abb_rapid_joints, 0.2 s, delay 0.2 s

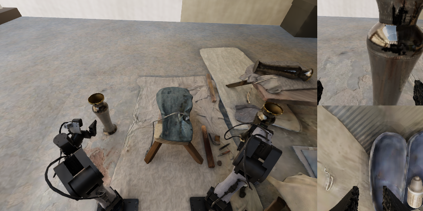R joints -44 103 72 -58 10 -4, 213 -475 59, -12 -13 -98, -64 -75 17, 27. L joints 47 93 41 50 54 1, 379 425 218, 99 -14 -2, -14 -99 2, 93. Camera -115 28 870, 68 -1 -73, -2 -100 0
T_ROB_R: MoveAbsJ [-43.7,103.3,72.3,-58.3,9.8,-4.4], vmax, fine, tool0;
T_ROB_R: g_MoveTo 26.8;
T_ROB_L: MoveAbsJ [46.6,93.1,40.7,50.3,53.9,1.2], vmax, fine, tool0;
T_ROB_L: g_MoveTo 93.2;

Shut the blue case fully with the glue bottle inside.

T_ROB_R: MoveAbsJ [-44.3,106.5,69.2,-52.1,9.9,-5.6], vmax, fine, tool0;
T_ROB_R: g_MoveTo 26.4;
T_ROB_L: g_MoveTo 94.0;
